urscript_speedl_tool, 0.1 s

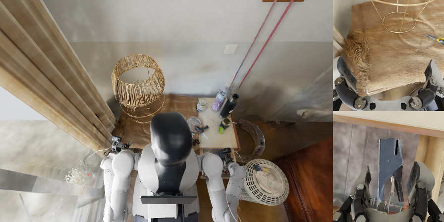R 462 1343 331, -9 77 63, 99 0 15, 68. L -341 1198 447, 27 29 92, 96 0 -28, 126. Camera 1348, -1 86 50, 100 1 0

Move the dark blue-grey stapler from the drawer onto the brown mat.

speedl(in_tool([-0.026, -0.008, 0.081, 0.03, -0.15, 0.02]), a=5) # right
rq_move(108) # right
speedl(in_tool([0.000, 0.000, 0.000, 0.00, 0.00, 0.00]), a=5) # left
rq_move(0) # left
